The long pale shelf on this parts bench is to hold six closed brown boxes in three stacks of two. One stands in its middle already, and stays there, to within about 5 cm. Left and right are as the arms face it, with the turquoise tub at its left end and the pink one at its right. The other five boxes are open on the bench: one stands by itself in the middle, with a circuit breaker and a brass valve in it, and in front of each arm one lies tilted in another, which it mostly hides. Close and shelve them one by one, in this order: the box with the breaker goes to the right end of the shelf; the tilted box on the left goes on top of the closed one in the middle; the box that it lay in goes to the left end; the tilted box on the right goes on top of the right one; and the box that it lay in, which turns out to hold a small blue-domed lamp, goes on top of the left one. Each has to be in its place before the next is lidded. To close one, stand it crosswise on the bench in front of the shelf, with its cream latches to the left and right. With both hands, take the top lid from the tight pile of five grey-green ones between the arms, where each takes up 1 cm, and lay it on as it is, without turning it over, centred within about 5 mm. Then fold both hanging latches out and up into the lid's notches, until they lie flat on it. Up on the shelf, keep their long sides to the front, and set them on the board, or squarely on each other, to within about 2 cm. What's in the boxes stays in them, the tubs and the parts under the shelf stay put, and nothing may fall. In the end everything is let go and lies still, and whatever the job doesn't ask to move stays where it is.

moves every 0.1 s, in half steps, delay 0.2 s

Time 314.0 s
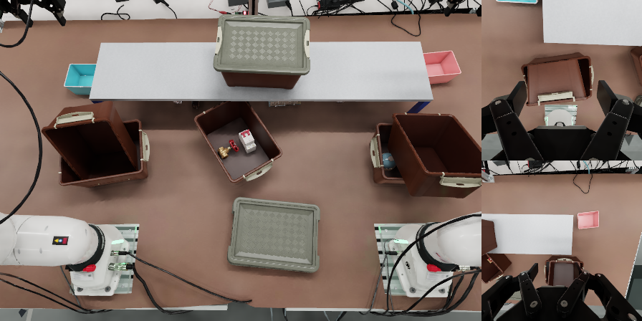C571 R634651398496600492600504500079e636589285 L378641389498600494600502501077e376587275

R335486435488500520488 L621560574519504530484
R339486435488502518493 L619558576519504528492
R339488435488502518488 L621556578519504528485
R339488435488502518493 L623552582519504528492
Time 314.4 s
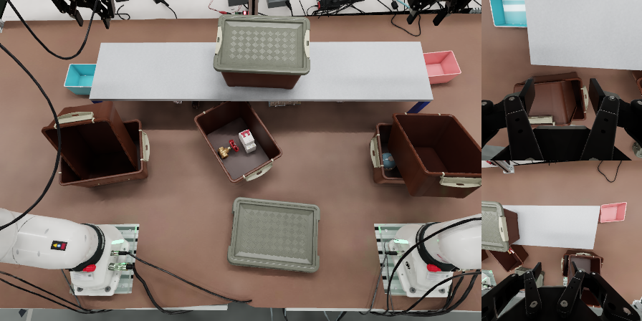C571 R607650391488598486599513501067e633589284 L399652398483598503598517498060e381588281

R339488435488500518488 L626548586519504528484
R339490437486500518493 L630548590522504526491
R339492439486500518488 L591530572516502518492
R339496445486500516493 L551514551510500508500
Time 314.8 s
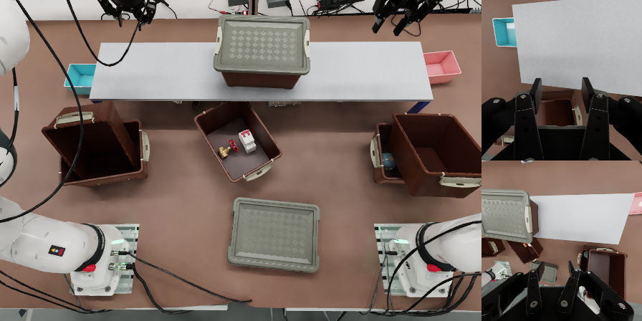C571 R582648383480596480598521501055e630589284 L418661407468594513595532497044e387592290

R341508451492498512488 L513496534506498504500
R343518455496496508493 L492480522
R343530455500492504494 L488476514
R345538451502490502500 L488480510
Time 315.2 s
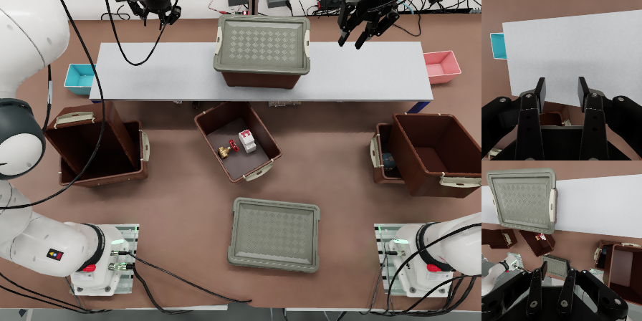C571 R558649374474593475596527502043e627590284 L429667414464592517593537497040e393597298

R351552449506486498500 L492488506
R357562449510484494500 L496496502
R365574450514482488500
R371582450518480484500
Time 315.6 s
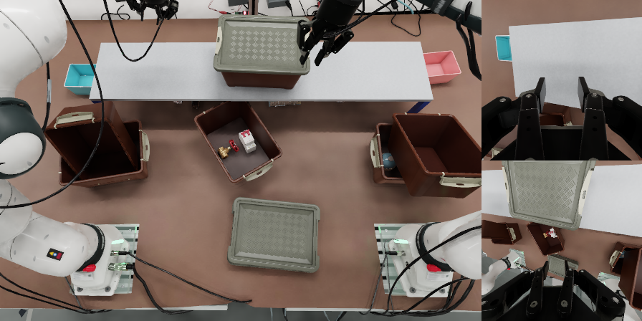C571 R534655365475593474595528510039e621591286 L427664415463591518593538498040e393597299

R371584450520480482500
R371584452522478482500 L502504500
R369580454522478482500 L502504500
R365578458520478484500
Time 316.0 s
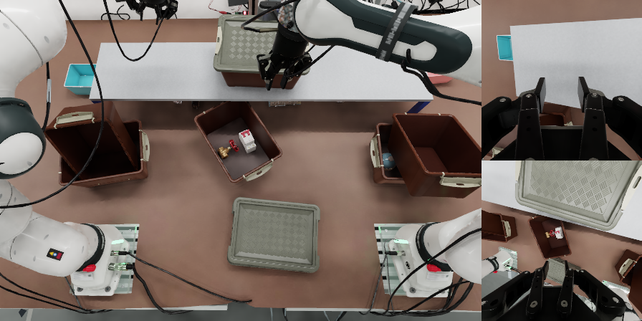C571 R514667355484597480595520523039e613594288 L427663415463591518592538499040e393597299

R361578459520480484500
R359578463520480484500
R361580465520480486500
R365582468518480486500
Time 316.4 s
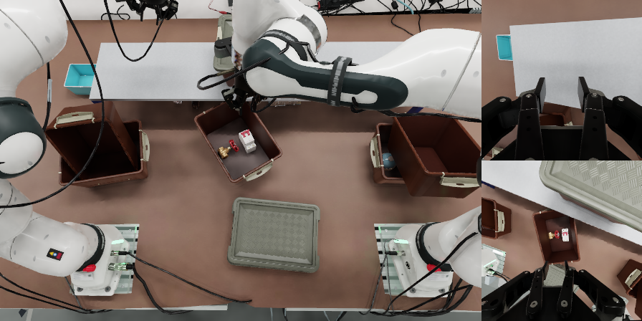C571 R495680346495599489593508537039e601601291 L427664415463591518592538499040e393597299

R382584474516484488500
R396584478514486488500
R426584491510492490500
R448584501510494492500
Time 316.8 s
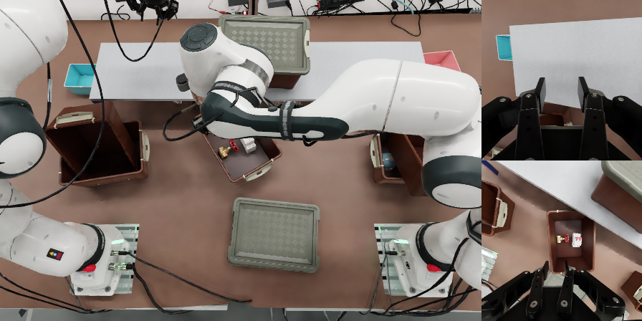C571 R476694338502600498588499548039e585613293 L427664415463591518592538499040e393597299

R474586512506498494500
R490588518506500498500
R496558518
R500530514
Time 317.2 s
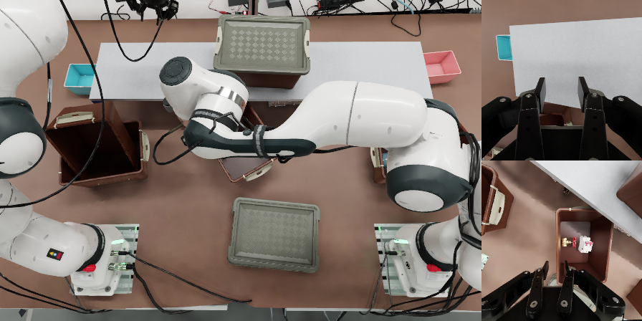C571 R468709335506600501586494551039e576624294 L427664415463591518592538499040e393597299

R504506508
R504494506
R504492502
R506494500
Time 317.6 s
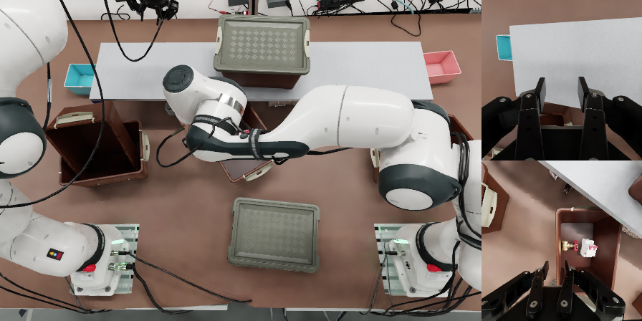C571 R468715337506600502586494551039e575627295 L427664415463591518592538499040e393597299

R504496496
R504500496
R504500496
R502502498
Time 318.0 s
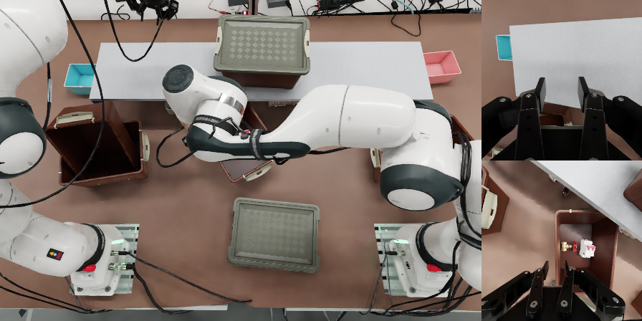C571 R468714338506600503586493551039e575626295 L427664415463591518592538499040e393597299

hold
hold
hold
hold
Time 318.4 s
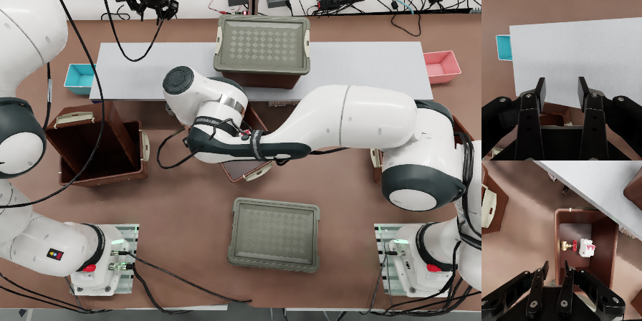C571 R468714337506600504586493551039e575625294 L427664415463591518592538499040e393597299

R500522502
R502546504
R504566504
R504580508
R504578510
R502570510
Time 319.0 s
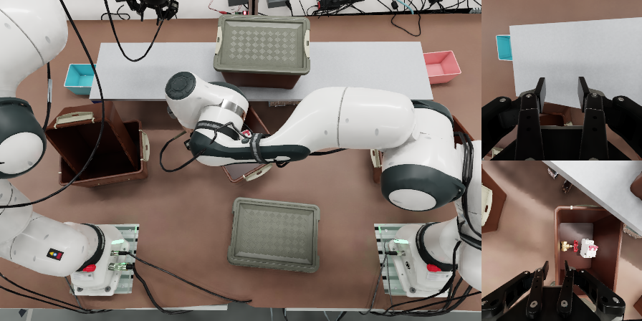C571 R469719337506600504586493551039e575626295 L427664415463591518592538499040e393597299

R500554510
R498540510
R496526508
R496518508
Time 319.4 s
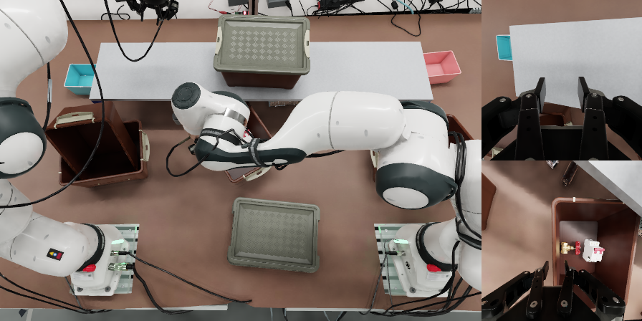C571 R470729337506600504586493551039e575628296 L427664415463591518592538499040e393597299

R496514508
R496512508
R496510508
R496510508
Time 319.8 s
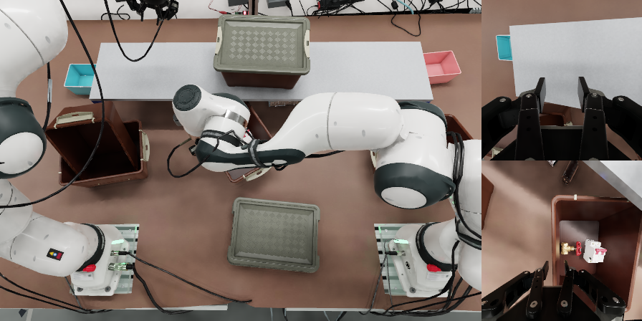C571 R470730337506600504586493551039e574628296 L427664415463591518592538499040e393597299

R496510508500502500460
R496508508500502500460
R494504506500500500461
R492500504500500500476
R494496502500500500493
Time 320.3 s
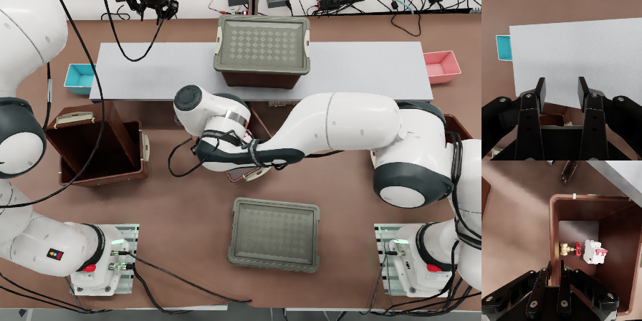C571 R470732338506600504586493550015e574629296 L427664415463591518592538499040e393597299

R496496502500500500495
R496498502500500500495
R496498502500500500495
R496498500
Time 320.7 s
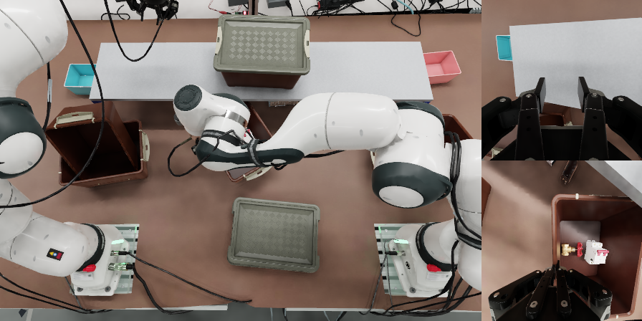C571 R470732338506600504586493550004e574630296 L427664415463591518592538499040e393597299

hold
hold
hold
R502486498
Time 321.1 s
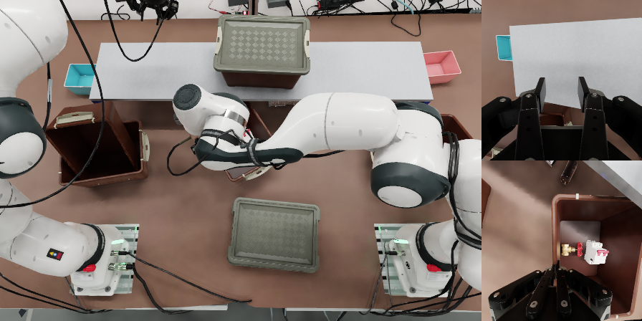C571 R469732338506600504586493550004e574630297 L427664415463591518592538499040e393597299

R502474496500496500495
R526470484500480500495
R551468473500462500495
R583470458500444500495
R609472448498436500495
R629476440498430500495
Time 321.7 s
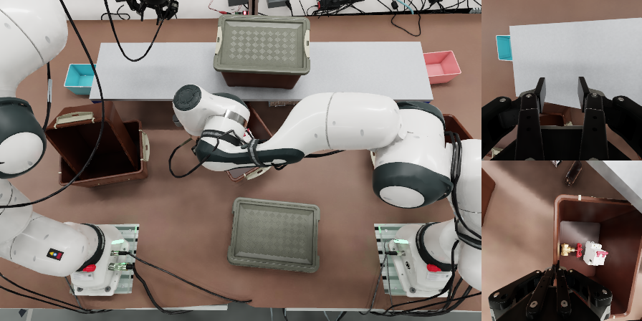C571 R470731337506600504581493558004e575628296 L427664415463591518592538499040e393597299

R641480435500428498495
R645482427500428498495
R645482421502430500495
R645482421502430500495
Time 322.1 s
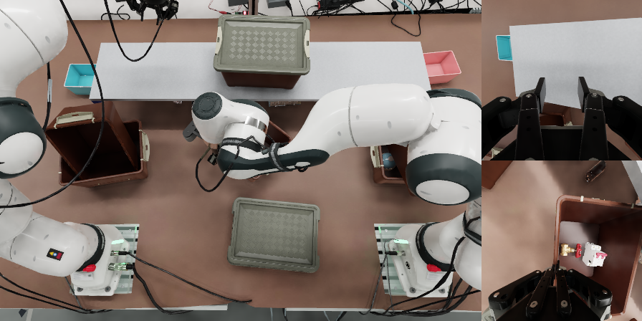C571 R482730331504600505557494582005e584615295 L427664415463591518592538499040e393597299

R645484425502430500495
R649486435504430498495
R649486441504432500495
R617486460504452500495
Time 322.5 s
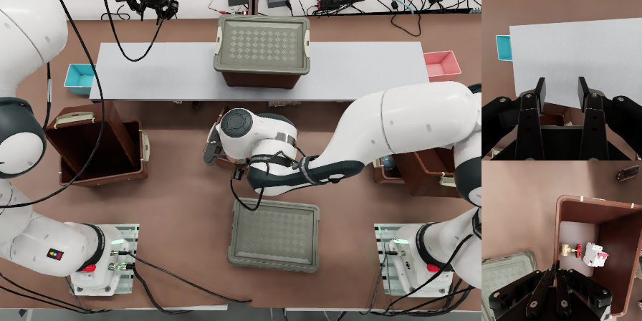C571 R498729319501600505519495598005e596603290 L427664415463591518592538499040e393597299

R586484476502474500495
R558482487502490500495
R538484493
R530484493
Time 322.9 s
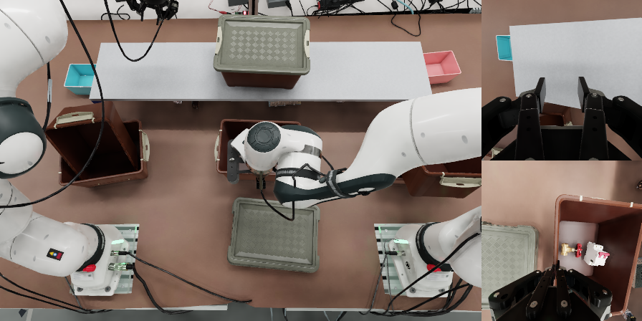C571 R508729315501600507499493600004e603597285 L427664415463591518592538499040e393597299

R528484493
R526484494
R522486494
R516490496
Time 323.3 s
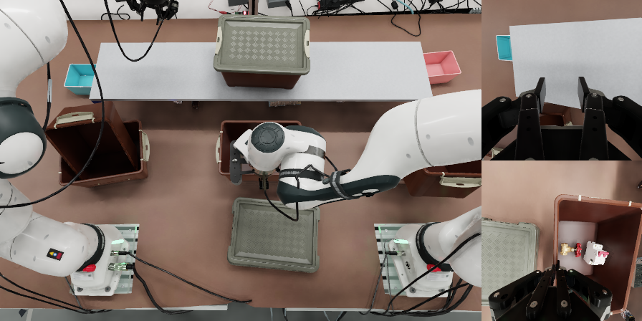C571 R510729315501600507498493600004e605596284 L427664415463591518592538499040e393597299

R508494498
R498494502
R492494504
R488496504
